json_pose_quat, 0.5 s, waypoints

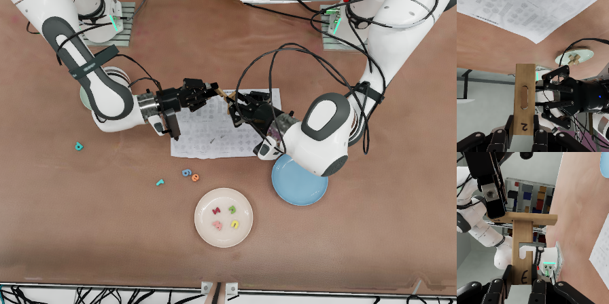R 411 -24 246, -33 94 -4, 15 1 -99, 27. L 464 35 291, -67 -64 -39, 66 -75 9, 28. Camera 876 25 1043, -31 0 -95, -1 100 0
{"right": {"position": [0.411, -0.024, 0.246], "rotation": [0.689, -0.701, -0.170, 0.066], "gripper": 0.027}, "left": {"position": [0.464, 0.035, 0.291], "rotation": [0.231, 0.787, 0.271, -0.503], "gripper": 0.028}}

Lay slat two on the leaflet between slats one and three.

{"right": {"position": [0.397, -0.034, 0.246], "rotation": [0.691, -0.700, -0.169, 0.065], "gripper": 0.000}, "left": {"position": [0.474, 0.046, 0.295], "rotation": [0.227, 0.787, 0.265, -0.509], "gripper": 0.000}}
